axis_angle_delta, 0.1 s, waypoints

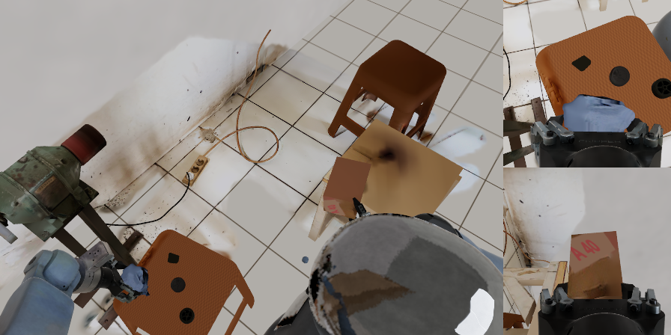R 162 -429 592, 85 -53 0, 0 0 100, 69. L 514 124 557, -9 -34 -94, -97 25 0, 87. Camera 80 151 1594, 33 -42 -84, -78 -62 0

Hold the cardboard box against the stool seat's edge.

right position: 1.8 4.6 -0.2; rotation: -0.01 0.02 1.00 10.7; gripper: 2.9
left position: 0.6 -1.9 0.7; rotation: -0.73 0.66 -0.18 0.2; gripper: 8.5
